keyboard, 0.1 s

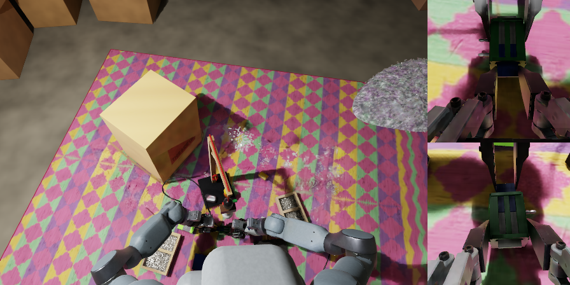R 31 1435 278, -70 71 8, 11 0 99, 40. L -19 1425 284, 64 77 -7, -11 0 -99, 21. Camera 1476, -2 88 48, 100 2 0

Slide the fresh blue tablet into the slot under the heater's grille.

R> x40 L> d1 r1 z15
